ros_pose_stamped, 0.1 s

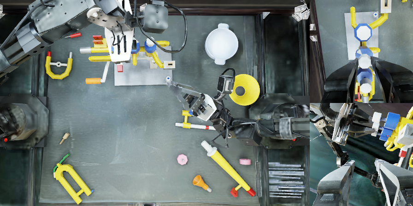R 94 -61 263, 55 78 30, 36 10 -93, 33. L 210 44 284, 4 -27 -96, -100 -5 -2, 20. Camera 1 -5 857, 8 -2 -100, 0 -100 2
right_pose: {position: {x: 0.0938, y: -0.0612, z: 0.2627}, orientation: {x: -0.581, y: 0.109, z: -0.333, w: 0.734}}
right_gripper: {position: 0.0332}
left_pose: {position: {x: 0.2099, y: 0.0441, z: 0.2836}, orientation: {x: 0.716, y: -0.684, z: 0.109, w: 0.087}}
left_gripper: {position: 0.0201}

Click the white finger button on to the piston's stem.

right_pose: {position: {x: 0.0938, y: -0.0612, z: 0.2626}, orientation: {x: -0.582, y: 0.109, z: -0.333, w: 0.734}}
right_gripper: {position: 0.0334}
left_pose: {position: {x: 0.2100, y: 0.0440, z: 0.2723}, orientation: {x: 0.716, y: -0.685, z: 0.103, w: 0.085}}
left_gripper: {position: 0.0000}
